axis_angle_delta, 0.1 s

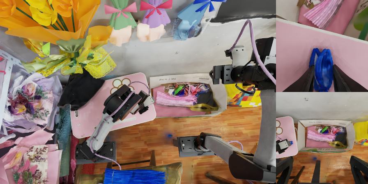R 281 -318 492, 46 0 -89, 2 -100 0, 90. L 267 -14 20, 18 -39 -90, -90 -43 0, 28. Camera 59 36 1029, 29 -1 -96, -6 -100 -1

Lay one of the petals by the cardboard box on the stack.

right position: 0.0 0.0 0.0
left position: 0.0 0.0 0.3; rotation: 0.03 -0.10 0.99 0.7; gripper: 2.2
